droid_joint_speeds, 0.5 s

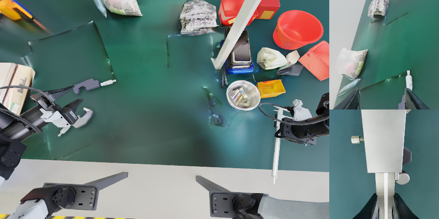R joints -34 102 65 -55 -1 -18, 250 -476 43, -2 3 -100, -28 -96 -2, 16. L joints 9 60 31 3 40 77, 325 251 201, 78 -53 -34, -53 -26 -81, 45. Camera 147 -50 624, 31 3 -95, 4 -100 -2

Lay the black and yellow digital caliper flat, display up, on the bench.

[-0.01, 0.00, 0.00, 0.00, -0.01, -0.01, 1.00, 0.00, 0.00, 0.00, 0.00, 0.00, 0.00, 0.55]
